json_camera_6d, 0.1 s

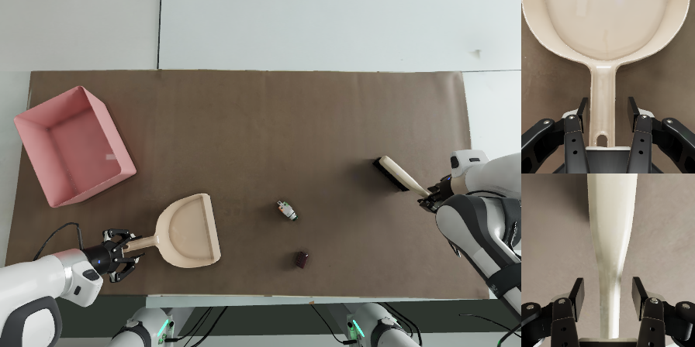R 525 71 687, 12 23 97, 69 -72 9, 50. L -367 219 658, 31 3 95, 22 97 -10, 49. Camera 756, 0 -12 -99
{"right": {"position": [0.525, 0.071, 0.687], "rotation": [-0.713, -0.657, 0.245, 0.691, -0.718, 0.085], "gripper": 0.050}, "left": {"position": [-0.367, 0.219, 0.658], "rotation": [0.925, -0.240, -0.293, 0.221, 0.970, -0.098], "gripper": 0.049}}

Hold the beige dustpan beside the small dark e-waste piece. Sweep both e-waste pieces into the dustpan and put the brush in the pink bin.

{"right": {"position": [0.526, 0.071, 0.690], "rotation": [-0.706, -0.663, 0.247, 0.698, -0.712, 0.085], "gripper": 0.045}, "left": {"position": [-0.369, 0.215, 0.664], "rotation": [0.930, -0.245, -0.276, 0.221, 0.969, -0.115], "gripper": 0.045}}
